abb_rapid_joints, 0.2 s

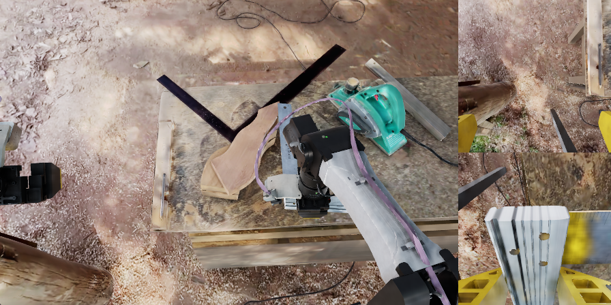R joints 13 93 80 -80 7 -72, 269 -189 160, -3 -14 -99, 100 -7 -2, 36. L joints 34 85 104 -85 14 29, 277 367 318, 46 2 -89, 3 -100 0, 94. Camera 45 5 814, 48 -2 -88, -4 -100 0
T_ROB_R: MoveAbsJ [13.2,92.9,79.6,-80.1,7.2,-72.4], vmax, fine, tool0;
T_ROB_R: g_MoveTo 36.2;
T_ROB_L: MoveAbsJ [33.6,85.4,104.4,-85.1,14.1,29.3], vmax, fine, tool0;
T_ROB_L: g_MoveTo 94.3;

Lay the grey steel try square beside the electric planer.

T_ROB_R: MoveAbsJ [-3.3,90.0,79.6,-77.8,11.0,-93.8], vmax, fine, tool0;
T_ROB_R: g_MoveTo 0.0;
T_ROB_L: g_MoveTo 94.4;
